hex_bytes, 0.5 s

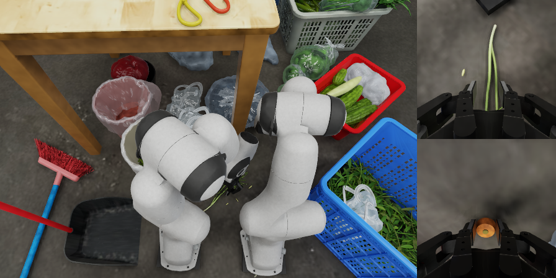R 378 1122 699, 17 95 25, -91 5 41, 29. L 65 1099 347, -24 93 -28, -76 1 65, 33. Camera 1146, 0 88 48, 100 0 0

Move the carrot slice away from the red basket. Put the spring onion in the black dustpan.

800800800800800800FDB7AE81588E8027DF81B9C5
